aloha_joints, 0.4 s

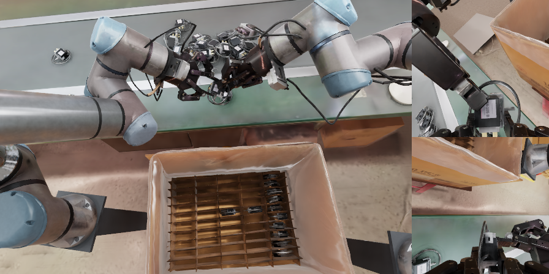R joints 118 -67 103 -143 -48 21, 412 73 213, -12 69 -71, -19 69 70, 27. L joints 44 -77 129 -182 -114 -112, 415 109 198, 13 -70 -70, -81 33 -48, 39. Camera 50 52 737, 35 10 -93, 12 -99 -6
[0.765, -1.342, 2.255, -3.180, -1.981, -1.955, 0.44, 2.060, -1.172, 1.806, -2.492, -0.835, 0.369, 0.31]

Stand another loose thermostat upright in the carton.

[0.765, -1.342, 2.255, -3.180, -1.981, -1.955, 0.59, 2.060, -1.172, 1.805, -2.491, -0.835, 0.369, 0.01]
